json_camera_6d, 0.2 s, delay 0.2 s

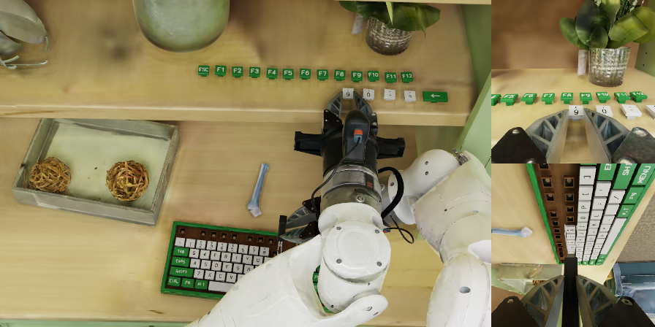R 65 108 1199, -73 28 62, -12 84 -52, 15. L 147 -90 1040, 7 -75 66, 100 7 -2, 15. Camera 1196, 2 -53 -85
{"right": {"position": [0.065, 0.108, 1.199], "rotation": [0.671, 0.458, 0.583, -0.125, 0.845, -0.520], "gripper": 0.015}, "left": {"position": [0.147, -0.090, 1.040], "rotation": [0.027, -0.663, -0.748, 0.997, 0.067, -0.024], "gripper": 0.015}}

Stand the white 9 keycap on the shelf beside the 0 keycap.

{"right": {"position": [0.065, 0.108, 1.199], "rotation": [0.671, 0.458, 0.583, -0.124, 0.845, -0.520], "gripper": 0.000}, "left": {"position": [0.147, -0.090, 1.042], "rotation": [0.027, -0.668, -0.743, 0.997, 0.069, -0.025], "gripper": 0.030}}
